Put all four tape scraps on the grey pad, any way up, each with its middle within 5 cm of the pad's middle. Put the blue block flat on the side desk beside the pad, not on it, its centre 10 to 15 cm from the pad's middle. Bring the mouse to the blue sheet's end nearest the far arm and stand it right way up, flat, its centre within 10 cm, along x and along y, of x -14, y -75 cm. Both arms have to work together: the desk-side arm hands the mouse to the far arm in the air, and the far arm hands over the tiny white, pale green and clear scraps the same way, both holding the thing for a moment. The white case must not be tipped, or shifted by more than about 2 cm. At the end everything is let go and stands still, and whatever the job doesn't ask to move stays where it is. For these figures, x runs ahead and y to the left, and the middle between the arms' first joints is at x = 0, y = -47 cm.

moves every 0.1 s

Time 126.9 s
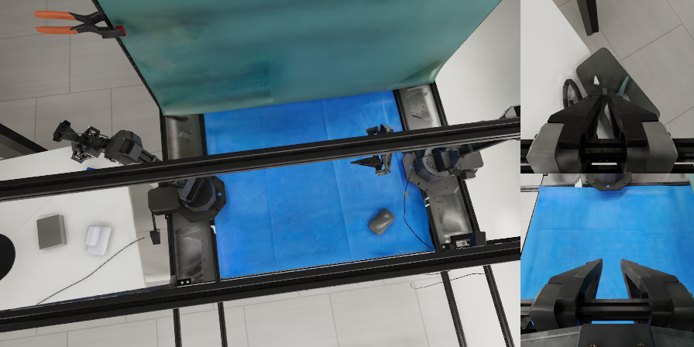C575 R576772339417554487485500599017 L312848373444579524539499592004

L497497499
L498496499
L498496498
L498496498
L498497498
L499497499
L499497499
L498496498
L499497498
L498497499
L499497500
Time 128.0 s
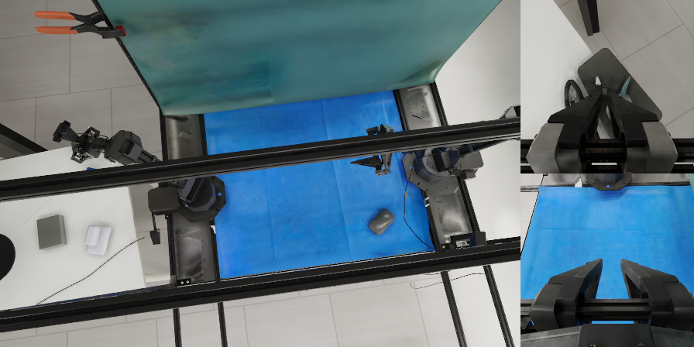C575 R576772339417554487485500599017 L312848372444579524539500592004

L500497501
L500497501
L499497501
L500498501
hold
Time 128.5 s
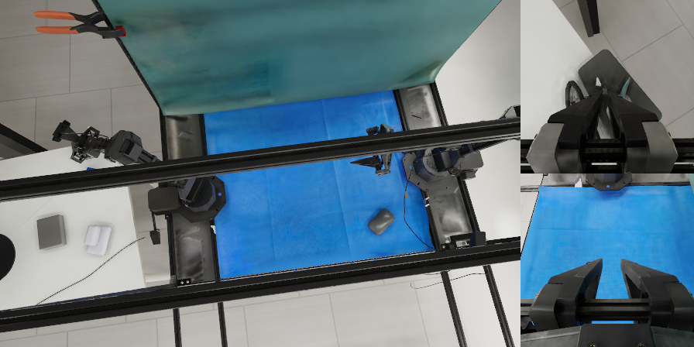C575 R576772339417554487485500599017 L312848373444579524539500592004

hold
hold
hold
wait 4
L500499501501500500514
L500501500501500500513
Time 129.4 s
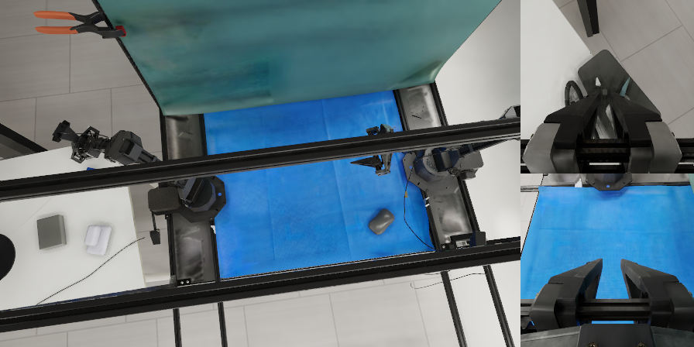C575 R576772339417554487485500599017 L312848373444579524539499592012

L499499499500500500508
hold
hold
hold
L502483498
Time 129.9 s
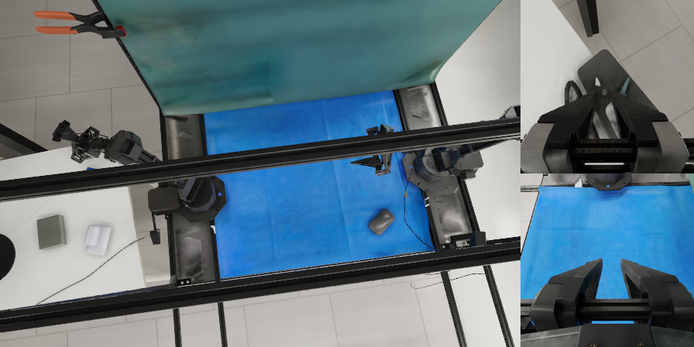C575 R576772339417554487485500599017 L312847373444579524539499592016

L505465497
L519447494499500497500
L532441491497501493500
L544452490494502487500
L549466492492503483500
